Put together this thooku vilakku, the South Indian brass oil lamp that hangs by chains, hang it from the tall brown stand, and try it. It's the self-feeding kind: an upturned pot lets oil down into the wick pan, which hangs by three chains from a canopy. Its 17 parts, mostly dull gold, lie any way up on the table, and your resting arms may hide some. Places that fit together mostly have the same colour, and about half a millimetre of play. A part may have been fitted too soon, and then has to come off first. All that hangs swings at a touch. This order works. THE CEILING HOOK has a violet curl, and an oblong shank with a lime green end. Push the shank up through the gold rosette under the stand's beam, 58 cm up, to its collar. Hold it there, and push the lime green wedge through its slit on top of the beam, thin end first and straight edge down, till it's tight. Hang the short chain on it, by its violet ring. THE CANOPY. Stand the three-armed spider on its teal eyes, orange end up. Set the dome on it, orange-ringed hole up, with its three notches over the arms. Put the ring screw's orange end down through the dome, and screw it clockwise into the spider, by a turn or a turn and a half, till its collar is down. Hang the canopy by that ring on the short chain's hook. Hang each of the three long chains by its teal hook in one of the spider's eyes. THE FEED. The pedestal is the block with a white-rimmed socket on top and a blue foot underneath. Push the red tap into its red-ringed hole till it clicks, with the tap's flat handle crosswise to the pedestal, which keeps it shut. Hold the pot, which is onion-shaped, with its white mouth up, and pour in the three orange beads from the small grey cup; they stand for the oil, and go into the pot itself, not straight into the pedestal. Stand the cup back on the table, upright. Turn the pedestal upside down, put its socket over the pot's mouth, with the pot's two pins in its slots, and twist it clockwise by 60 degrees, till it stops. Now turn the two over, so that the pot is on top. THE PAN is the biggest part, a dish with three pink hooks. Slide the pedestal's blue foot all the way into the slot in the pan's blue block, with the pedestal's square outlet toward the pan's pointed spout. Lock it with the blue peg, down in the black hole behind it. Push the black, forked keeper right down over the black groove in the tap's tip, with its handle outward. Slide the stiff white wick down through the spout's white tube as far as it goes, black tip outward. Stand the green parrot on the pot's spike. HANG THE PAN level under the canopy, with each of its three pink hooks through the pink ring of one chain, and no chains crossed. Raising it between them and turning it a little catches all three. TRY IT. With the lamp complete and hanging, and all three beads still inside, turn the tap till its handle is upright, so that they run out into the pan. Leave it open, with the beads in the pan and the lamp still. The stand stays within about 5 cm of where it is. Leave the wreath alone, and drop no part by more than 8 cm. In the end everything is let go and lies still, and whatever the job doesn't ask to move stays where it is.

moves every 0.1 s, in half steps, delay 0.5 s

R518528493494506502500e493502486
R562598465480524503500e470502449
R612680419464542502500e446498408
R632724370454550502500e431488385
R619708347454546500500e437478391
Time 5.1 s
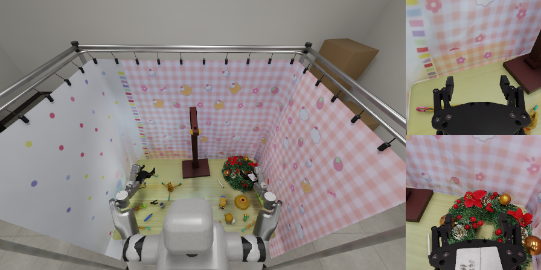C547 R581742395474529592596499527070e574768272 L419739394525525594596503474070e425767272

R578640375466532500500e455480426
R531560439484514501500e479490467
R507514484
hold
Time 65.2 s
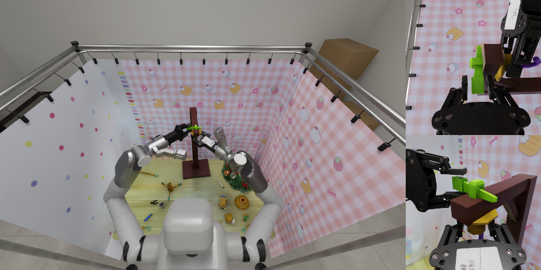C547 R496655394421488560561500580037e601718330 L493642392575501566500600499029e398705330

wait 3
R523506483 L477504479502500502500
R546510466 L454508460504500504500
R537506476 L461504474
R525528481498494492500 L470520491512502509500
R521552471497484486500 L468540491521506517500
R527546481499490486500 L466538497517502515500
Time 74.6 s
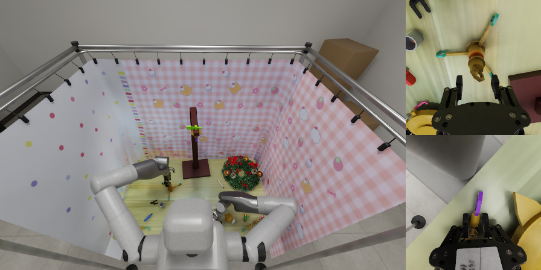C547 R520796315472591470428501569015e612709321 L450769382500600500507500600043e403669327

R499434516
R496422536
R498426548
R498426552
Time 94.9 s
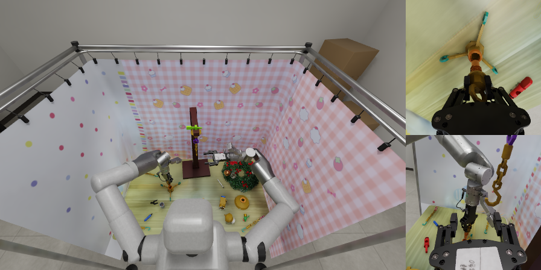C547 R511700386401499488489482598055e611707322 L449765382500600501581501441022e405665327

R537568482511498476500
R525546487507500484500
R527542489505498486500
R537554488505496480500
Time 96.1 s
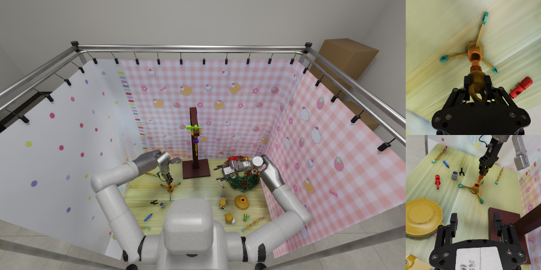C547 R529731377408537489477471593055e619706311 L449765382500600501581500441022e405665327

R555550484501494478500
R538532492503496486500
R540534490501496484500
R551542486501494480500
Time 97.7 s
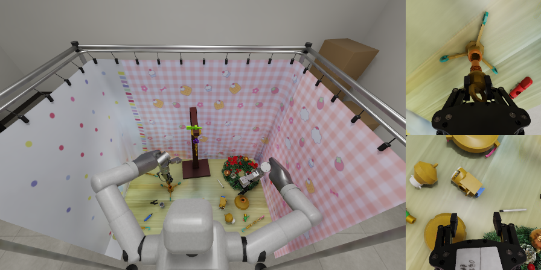C547 R565764368439576478451485586055e621691308 L449765382500600501581500441022e405665327

R524524491496494490500
R520522493496494492500
R516518495498494494500
R512516495498496494500
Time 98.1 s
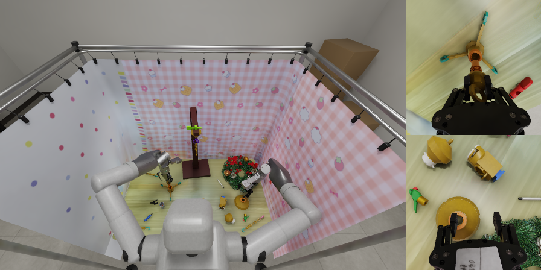C547 R574771365449582474445492583055e620690310 L449765382500600501581500441022e405665327

R510514494498498494500
R508512496
R506510496498496496500
R508510496498496496500
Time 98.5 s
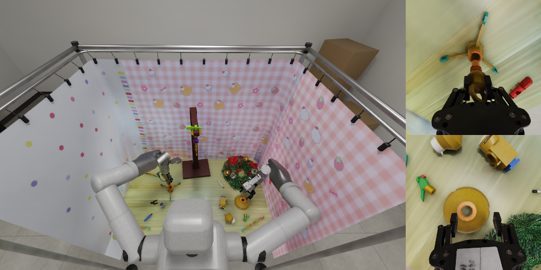C547 R579776364455585472442496581055e619690311 L449765382500600501581500441022e405665327

R508510496498496496500
R504508496
R500504496
R498504498
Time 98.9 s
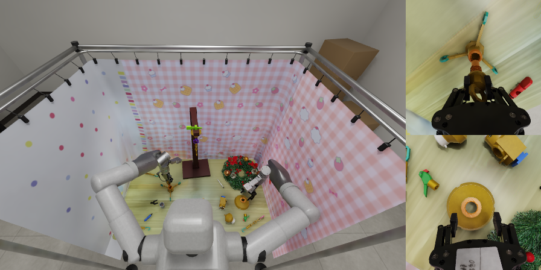C547 R581778364458586471441498581055e619690311 L449765382500600501581500441022e405665327

R498504498
hold
hold
hold
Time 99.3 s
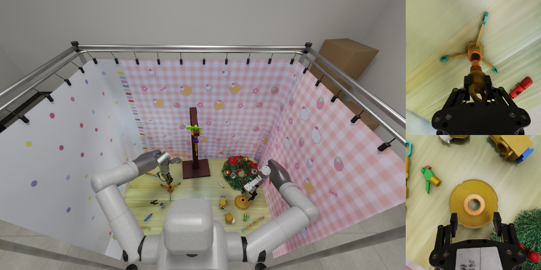C547 R583779363459586471440499580055e619690311 L449765382500600501581500441022e405665327

hold
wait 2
R496510494500508498500
R490520490500518498500
R491524486500518500500
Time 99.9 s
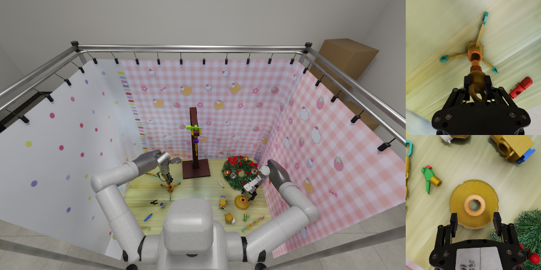C547 R582779363460587470440500580055e619690311 L449765382500600501581500441022e405665327

R491524486500516500500
R489526485500510500500
R489528487
R494518492
R500506494
R500500500500500500468
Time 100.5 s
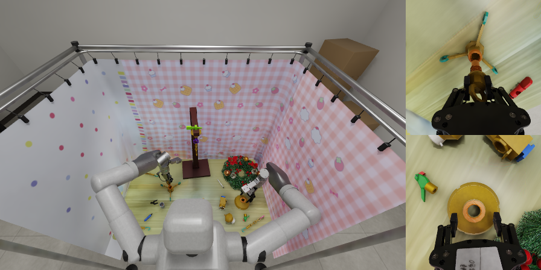C547 R580783362459587474448500585055e620691309 L449765382500600501581500441022e405665327

R502500500500500500468
R502500500500500500478
R502498500500500500487
R502498500500500500487
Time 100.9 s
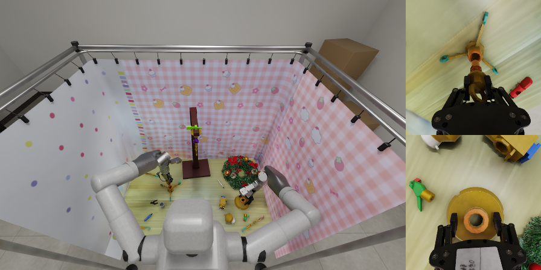C547 R578788360458587475450501587055e621692308 L449765382500600501581500441022e405665327

R500500500500500500487
R500464500
R500430500
R498444508
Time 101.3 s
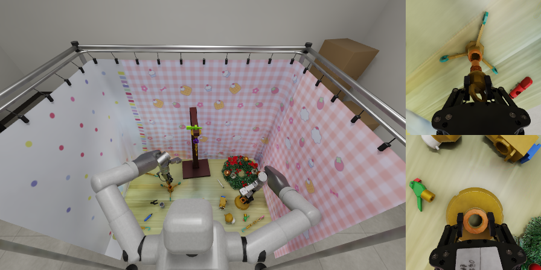C547 R578788360458587475450501587036e621692308 L449765382500600501581500441022e405665327

R498480506
hold
hold
hold
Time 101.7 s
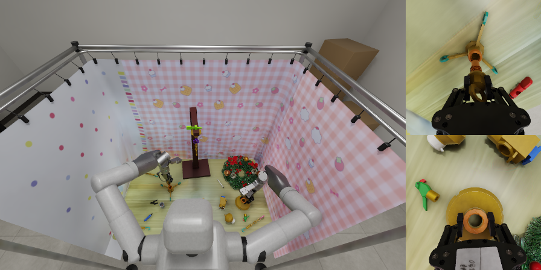C547 R579786359459587474450502586036e621692308 L449765382500600501581500441022e405665327

hold
hold
hold
hold
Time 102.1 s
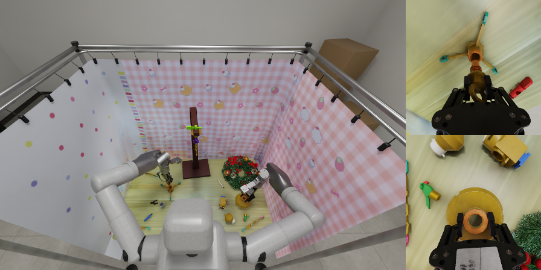C547 R578779360458587475450501586036e622690305 L449765382500600501581500441022e405665327

hold
hold
hold
hold
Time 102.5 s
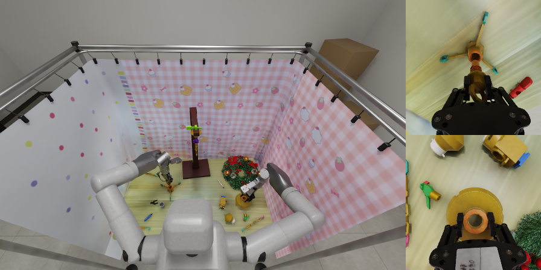C547 R578779360458587475450501587036e622690305 L449765382500600501581500441022e405665327

hold
R472474509 L471470515508498494490
R441448517 L445440530516496491490
R425436523 L430424539521492489490
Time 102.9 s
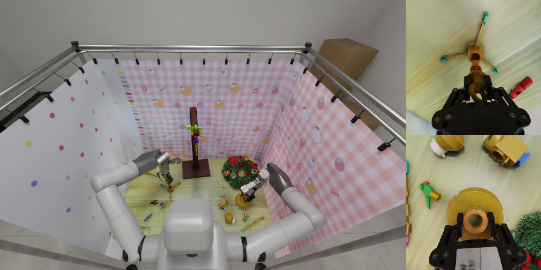C547 R578779360458587475450501587036e622690305 L449765382500600501581500441022e404665326

R425436523 L434424535521494489490
R455462514 L441434531518496491490e462494448
R484486505 L449442526516496493490
L453448524514494495490
L453450524512494493490
Re496486504 L451450526512496493490
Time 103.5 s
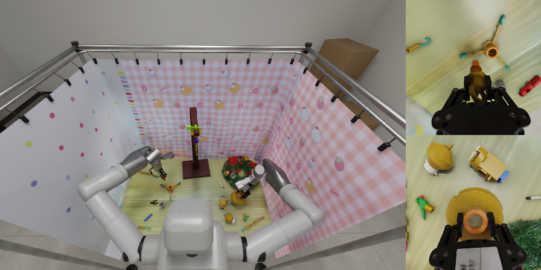C547 R568769363457587475451501587036e621688307 L439754388505599512582503443022e396666318

Re496486504 L455452524512496495490
L471468515510496496490
L477476513508496496490
L475478511506498496490
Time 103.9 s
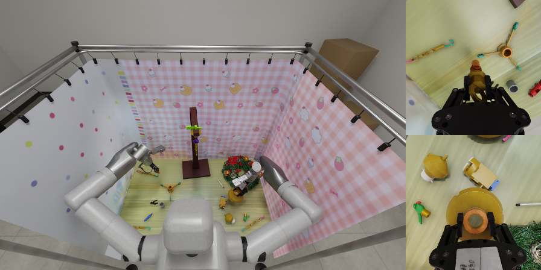C547 R564766364457587475450500587036e620686309 L429743393510597522583504445022e389666310

L475476511506498496490
L480480509506498498490
L484484509
L488486507504498498490
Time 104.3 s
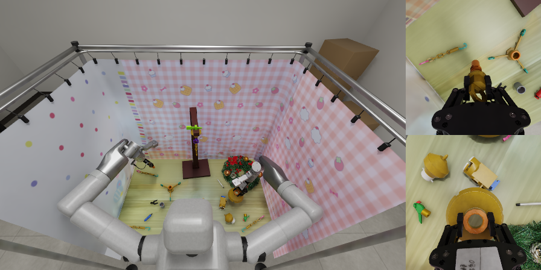C547 R564766364458587475450500587036e619685309 L421735397512595529585505447022e386666305

L490488506
L490490506
L490490506504500498490
L490490506
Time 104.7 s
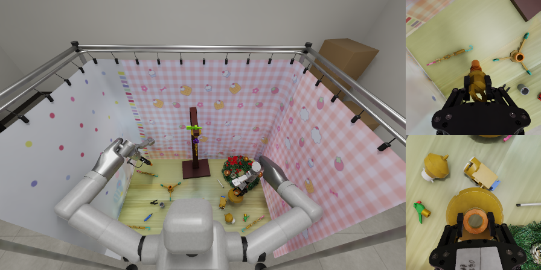C547 R564766364458587475450501587036e619685309 L418731399514593533585506448022e385666303

L492492502
L494496502
hold
hold
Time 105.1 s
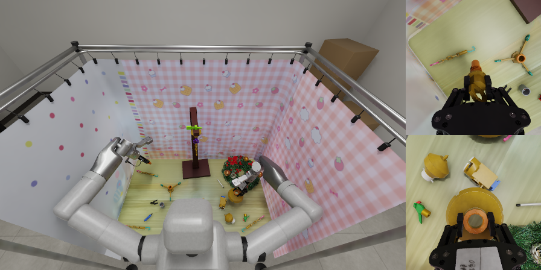C547 R564766364458587475450501587036e619685309 L416729400514593535586506449022e385666302

hold
hold
R486498507500502502490e496498506
R449494524502506506490e483492527
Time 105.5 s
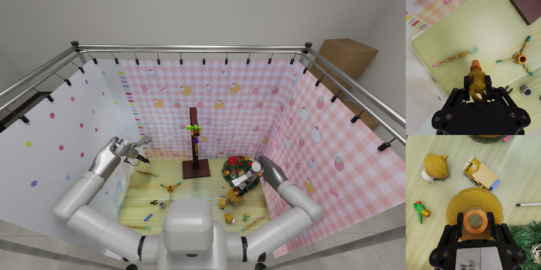C547 R564766364458587475450501587036e619684310 L415728400515592536586506449022e385666302

R400490540502508508490e466484553
R356490548500510510490e445480576
R322494548500512510490e424480589
R304502535498512508490e408484592
R295512517494512506490e396488589
R304522497492512502490e390496579
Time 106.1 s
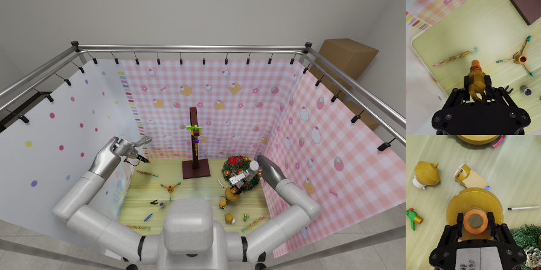C547 R556765367454586478453498588036e616683314 L414728401515592536586506449022e385666302

R325530480494510498490e393502565
R353530469494508498490e404504550
R389528467494506496490e422506535
R437520475e451506520
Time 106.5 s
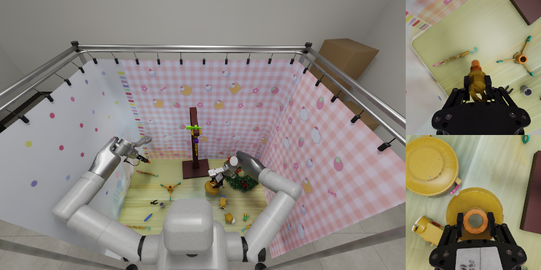C547 R520764377445582483464496593036e601679330 L414728401515592536586506449022e385666302

R475508487e482504507
R494502498
R498500498
hold
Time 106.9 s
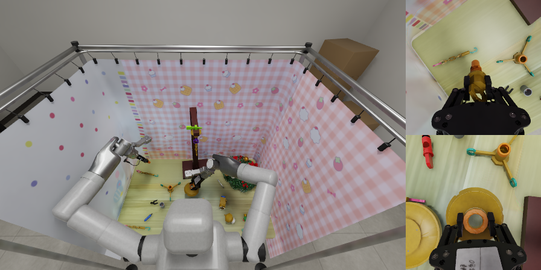C547 R486769374444581484473500596036e582679342 L414728401515592536586506449022e385666302

hold
hold
hold
hold
